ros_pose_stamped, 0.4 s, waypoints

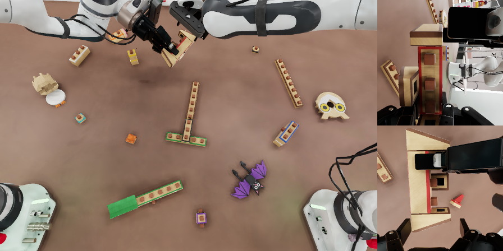R 618 -4 204, 24 24 -94, 51 79 33, 78. L 536 44 173, -51 -80 -32, -23 -23 95, 32. Camera 5 1 790, 37 -2 -93, 2 -100 3
right_pose: {position: {x: 0.6181, y: -0.0042, z: 0.2040}, orientation: {x: 0.285, y: 0.943, z: 0.152, w: 0.081}}
right_gripper: {position: 0.0784}
left_pose: {position: {x: 0.5358, y: 0.0437, z: 0.1730}, orientation: {x: 0.770, y: -0.256, z: -0.146, w: 0.566}}
left_gripper: {position: 0.0321}

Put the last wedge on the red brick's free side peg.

right_pose: {position: {x: 0.6083, y: -0.0164, z: 0.2300}, orientation: {x: 0.287, y: 0.944, z: 0.145, w: 0.074}}
right_gripper: {position: 0.0791}
left_pose: {position: {x: 0.5316, y: 0.0497, z: 0.1670}, orientation: {x: 0.790, y: -0.263, z: -0.138, w: 0.536}}
left_gripper: {position: 0.0000}
